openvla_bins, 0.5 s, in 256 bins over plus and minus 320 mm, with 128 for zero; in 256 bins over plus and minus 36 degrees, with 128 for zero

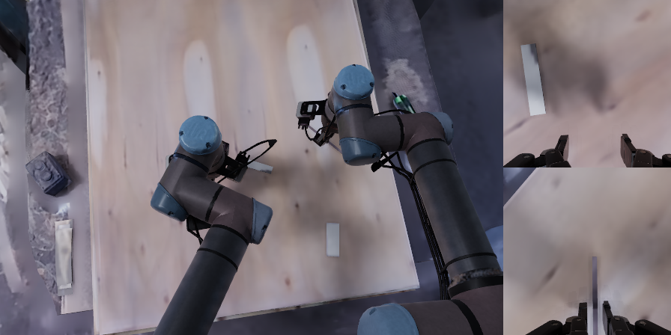R 208 -88 1084, 0 27 96, -67 72 -20, 19. L -97 22 1024, -1 27 96, -44 86 -24, 59. Camera 1141, 0 -27 -96

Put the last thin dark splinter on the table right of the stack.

128 129 130 128 128 128 57 147 123 142 127 124 116 172
